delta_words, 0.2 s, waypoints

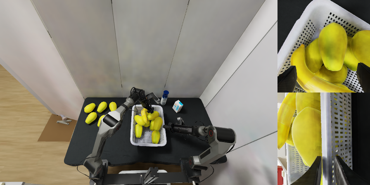R 227 873 391, -77 52 36, 55 83 -2, 14. L 102 797 511, 39 92 7, 47 -14 -87, 82. Camera 977, 2 76 64, 100 -3 0

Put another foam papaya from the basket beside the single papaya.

R right 2 down 2 tipnear 1 close 9 L right 10 up 8 near 2 tipaway 1 cw 2 tipright 1 open 1
